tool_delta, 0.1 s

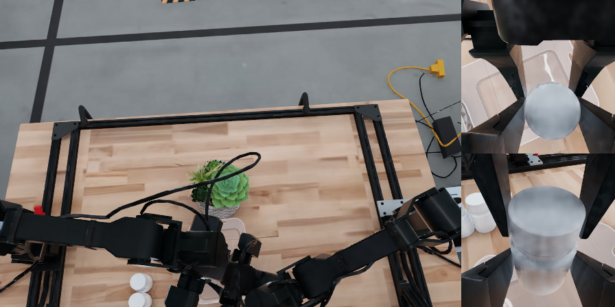R -39 830 78, -83 49 26, 29 -2 96, 42. L -44 788 79, 40 91 -12, -29 0 -96, 37. Camera 962, 0 91 41, 100 0 0

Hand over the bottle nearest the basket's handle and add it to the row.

R500500500500500500491 L500500500500500500489
